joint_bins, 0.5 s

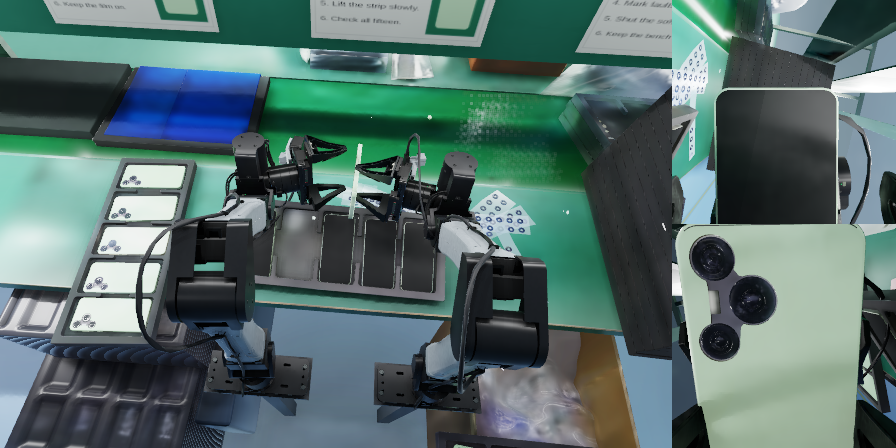R joints 0 87 41 32 -76 89, 334 -11 219, 25 97 -6, -22 0 -97, 71. L joints 5 92 45 34 75 -90, 367 36 214, 33 -94 -6, 22 1 97, 97. Camera -126 16 832, 51 2 -86, 7 -100 1

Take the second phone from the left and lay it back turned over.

128 128 128 128 128 128 154 122 135 135 120 144 139 254
